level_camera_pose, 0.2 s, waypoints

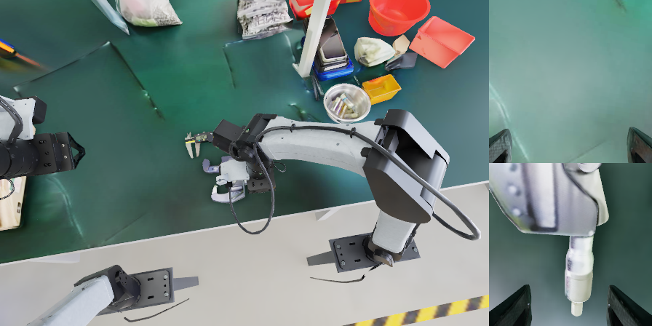R 22 668 227, 4 100 -2, -13 2 99, 53. L -381 457 216, -5 89 46, 99 -2 14, 78. Camera 700, -3 92 39, 100 3 0
R505667307504600498487502599053 L405614304495589546599498514078

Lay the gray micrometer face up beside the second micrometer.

R509651310493600506506495600053 L405614304495588546599498514079
